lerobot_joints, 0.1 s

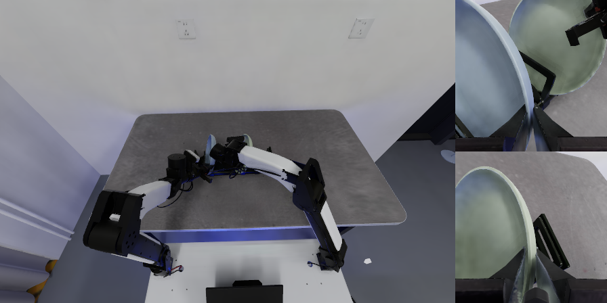R joints 52 127 113 -70 59 56, 402 -49 168, 69 -49 -52, -34 -87 37, 7. L joints -12 85 36 20 32 11, 359 129 132, 60 -68 -42, -71 -69 10, 4. Camera -114 59 799, 64 -1 -77, -3 -100 -2
{"right_j1.pos": 51.7, "right_j2.pos": 126.7, "right_j3.pos": 113.2, "right_j4.pos": -69.5, "right_j5.pos": 58.7, "right_j6.pos": 56.4, "right_grip.pos": 8, "left_j1.pos": -11.8, "left_j2.pos": 84.7, "left_j3.pos": 35.6, "left_j4.pos": 20.5, "left_j5.pos": 32.1, "left_j6.pos": 11.4, "left_grip.pos": 5}

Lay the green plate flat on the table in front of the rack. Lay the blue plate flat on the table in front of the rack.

{"right_j1.pos": 51.4, "right_j2.pos": 125.5, "right_j3.pos": 115.2, "right_j4.pos": -71.6, "right_j5.pos": 59.0, "right_j6.pos": 55.8, "right_grip.pos": 0, "left_j1.pos": -12.4, "left_j2.pos": 82.1, "left_j3.pos": 38.0, "left_j4.pos": 16.2, "left_j5.pos": 31.3, "left_j6.pos": 10.8, "left_grip.pos": 0}
